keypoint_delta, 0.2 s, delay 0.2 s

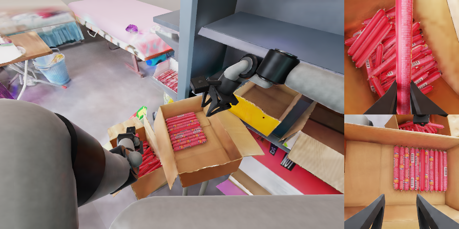R 112 390 398, -41 91 -1, -27 -11 96, 39. L -188 771 473, 4 92 40, 99 -9 11, 14. Base. Camera 1056, 0 72 69, 100 0 0

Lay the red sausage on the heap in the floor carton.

R496514497505501493501502502 L507522510483503493511500495 B500500500
